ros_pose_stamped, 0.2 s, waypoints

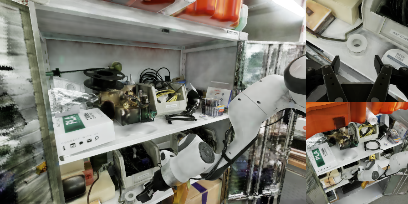R 658 248 74, 56 41 -72, 58 -82 -2, 65. Camera 172 452 572, 87 -45 -21, -46 -89 0
pose: {position: {x: 0.6579, y: 0.2478, z: 0.0742}, orientation: {x: -0.885, y: -0.277, z: -0.353, w: 0.119}}
gripper: {position: 0.0649}

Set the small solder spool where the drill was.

pose: {position: {x: 0.6641, y: 0.2531, z: 0.0689}, orientation: {x: -0.886, y: -0.276, z: -0.354, w: 0.119}}
gripper: {position: 0.0655}
